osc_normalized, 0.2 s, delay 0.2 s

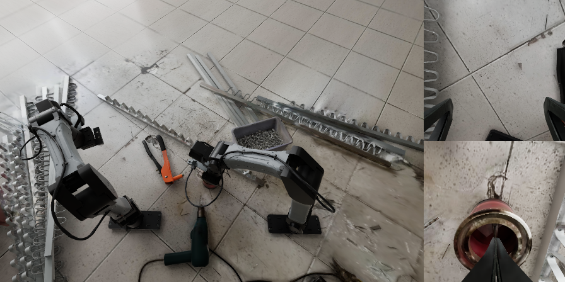R 169 11 64, 9 11 -99, 91 -41 3, 1. L 225 480 193, 21 10 -97, 43 -90 0, 97. Camera -154 0 911, 50 2 -87, 3 -100 0

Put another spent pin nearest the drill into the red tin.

[0.000, 0.001, 0.004, 0.002, 0.002, 0.000, 1.00, 0.000, 0.000, 0.000, 0.000, 0.000, 0.000, -1.00]
